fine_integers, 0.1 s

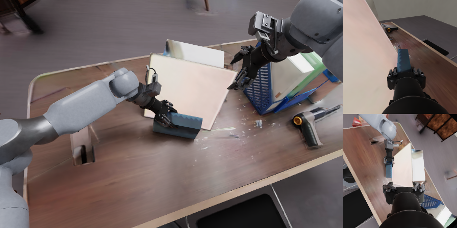R 547 -259 377, 30 17 -94, 94 -22 26, 89. L 521 -126 99, -14 -69 -71, -98 21 -1, 55. Camera 152 3 853, 47 -12 -87, -6 -99 11
54690,-25934,37676,23513,19199,5404,8927,52067,-12562,9853,15425,-19099,6486,5505

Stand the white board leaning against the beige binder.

54692,-25935,37678,23519,19184,5408,8972,52325,-12866,9233,15387,-19154,6357,1424
